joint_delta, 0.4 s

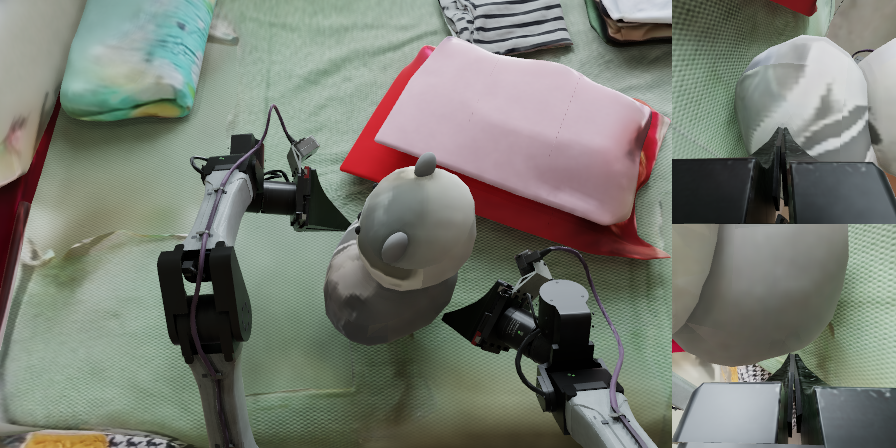R joints 8 71 25 15 -36 43, 283 -70 121, 61 67 -42, 10 -59 -80, 0. L joints 4 136 113 -63 71 14, 444 107 133, 10 -94 -33, -26 -35 90, 0. Camera 0 -3 960, 47 13 -87, 6 -99 -12

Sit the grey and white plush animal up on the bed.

R505509524518489487500 L493487489501499488500
